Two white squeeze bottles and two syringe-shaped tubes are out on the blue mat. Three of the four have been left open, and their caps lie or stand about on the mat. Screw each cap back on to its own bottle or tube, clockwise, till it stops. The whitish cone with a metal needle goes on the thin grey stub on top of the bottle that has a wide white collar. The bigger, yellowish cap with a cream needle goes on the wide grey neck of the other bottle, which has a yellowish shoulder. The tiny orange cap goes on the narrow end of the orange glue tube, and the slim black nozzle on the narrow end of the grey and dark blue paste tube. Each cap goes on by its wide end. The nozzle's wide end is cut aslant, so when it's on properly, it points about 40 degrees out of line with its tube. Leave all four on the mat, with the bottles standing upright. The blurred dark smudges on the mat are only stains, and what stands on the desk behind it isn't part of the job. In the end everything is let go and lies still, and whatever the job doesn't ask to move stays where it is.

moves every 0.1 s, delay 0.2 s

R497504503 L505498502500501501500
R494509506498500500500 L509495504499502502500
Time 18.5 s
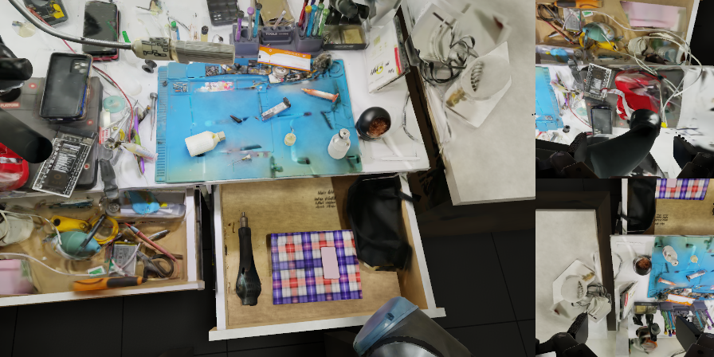C571 R596592306496587549400500492087 L376598286498589545400502492088

R484523516495501501494 L524488509499505505500
R477534523493501502494 L535481513498507508500
R467548533491504504489 L551474519497511512492
R464554537490507506494 L558470522496513514492
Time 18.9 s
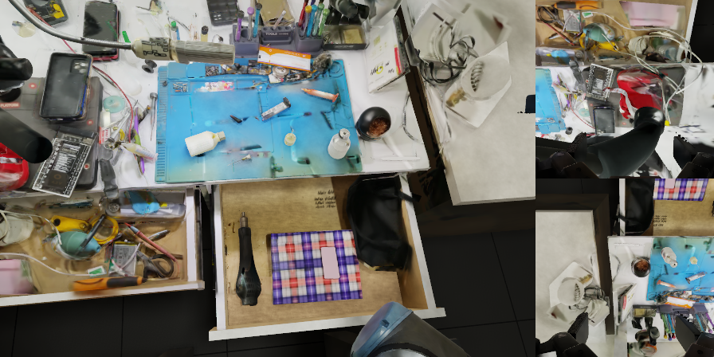C571 R591599311495589545400499493081 L384595289496590544400496497088

R459559540488511507489 L564467524495514514488
R459559540487513507494 L565466524495514514500
R459559540486515507488 L563470524495512513492
R460557541487517507494 L563476524495512513500
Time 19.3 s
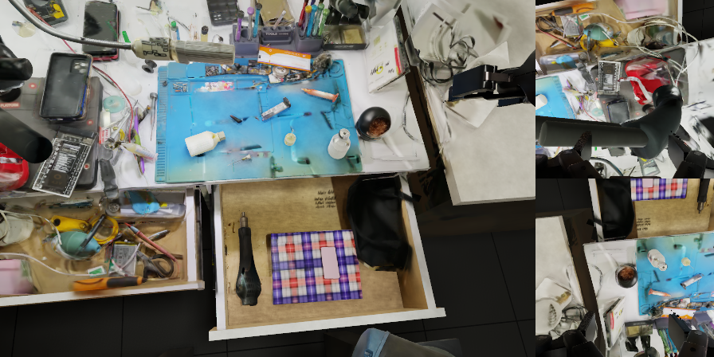C571 R577619325493594533401491505069 L405583297487591539403480514075

R460557541487519507488 L557495523496507510493
R459557541487520506494 L553511522497504509500
R460558541486521506488 L545537520500499506493
R460558540486522505494 L542550519501498505500
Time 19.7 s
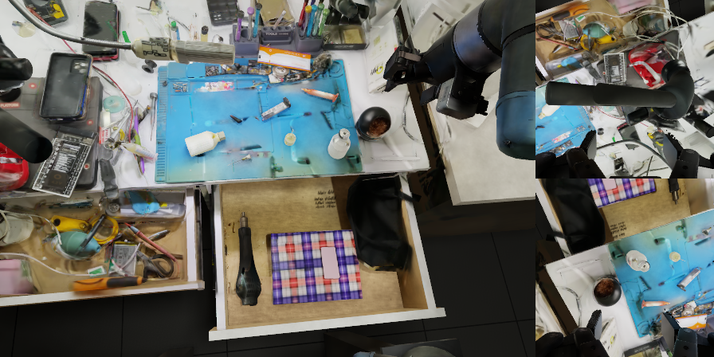C571 R563639339490598519406485529057 L426580305478590537409468526068

R460558540485524504488 L539561519503495503493
R459558540485524503494 L538562519503495503500
R460558540485525503488 L538564518504494503494
R460557539486524502494 L538565518504494503500
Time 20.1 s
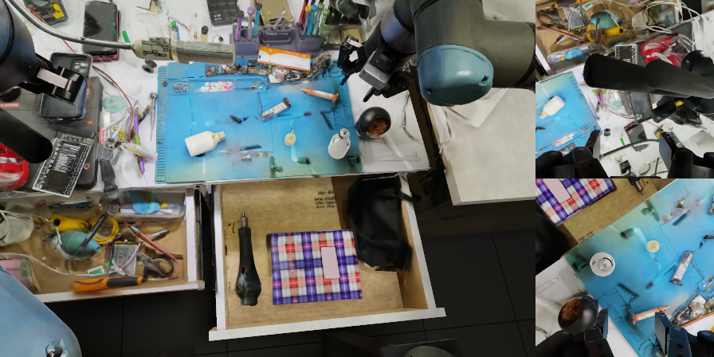C571 R546663356488599502421489561044 L443602313471588538410462520060

R466548532488521501491 L538564518504492503494
R472539526490518500500 L538565519504492502500
R484524516494511500500 L538564518505492502494
R490514510496506500500 L538565518505492502500
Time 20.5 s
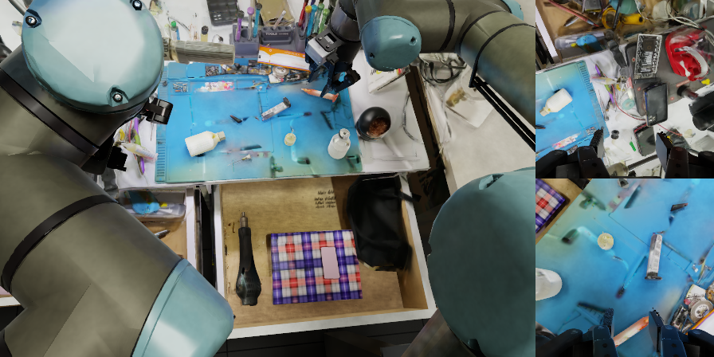C571 R536678366486599492438497578035 L455623319465585539410458511054

R497505502 L537564518505491502494
R498502501 L537565519505490501500
L537563522507486498492
L537562525508482494495
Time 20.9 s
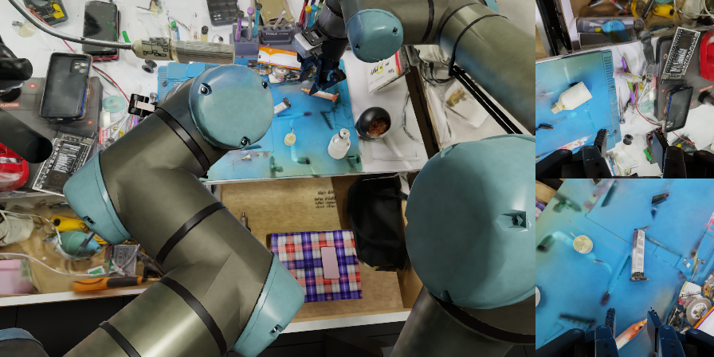C571 R534681369486598490442500581035 L468646326459582540410456498048

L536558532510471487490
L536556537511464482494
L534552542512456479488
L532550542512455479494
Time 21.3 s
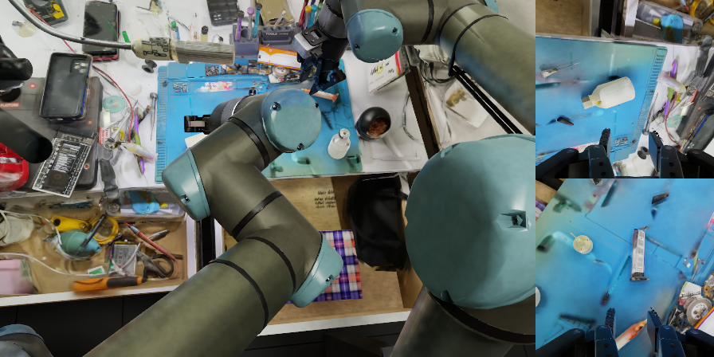C571 R533681369486598490442500581035 L482667336458583537411471465037

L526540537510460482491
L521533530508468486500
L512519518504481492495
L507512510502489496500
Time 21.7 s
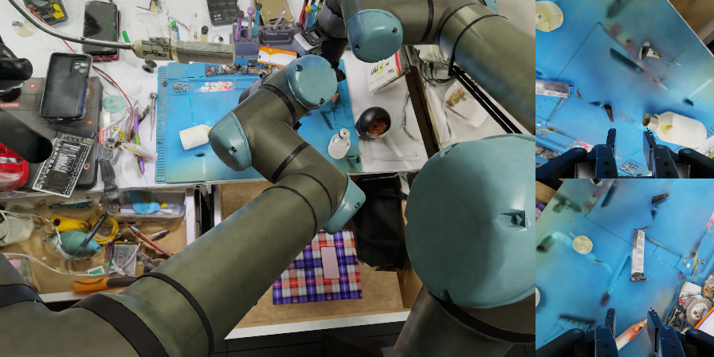C571 R533681369486598489442500581035 L493684350462589527438497421027

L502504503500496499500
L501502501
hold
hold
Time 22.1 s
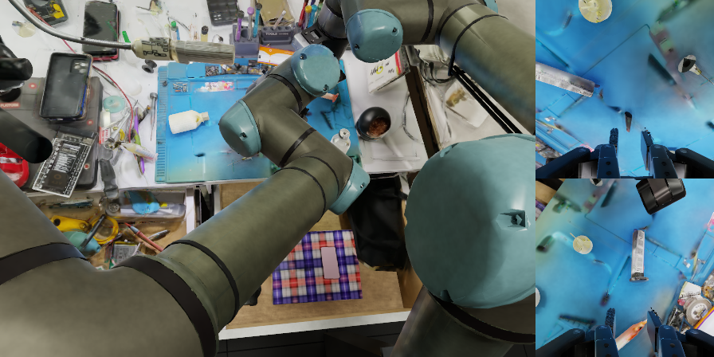C571 R533681369486598489442500581035 L494685352462589525444500417026

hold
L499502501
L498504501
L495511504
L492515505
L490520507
